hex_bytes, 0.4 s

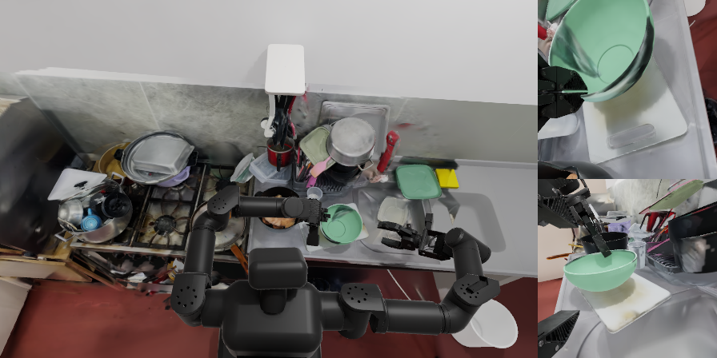R 453 1183 499, -79 44 43, 39 90 -21, 108. L 250 1231 589, 34 88 33, -93 28 23, 4. Camera 1321, 1 84 54, 100 -1 0

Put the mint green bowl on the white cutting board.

80080080080080080000081B8018218097FA7FDC2F
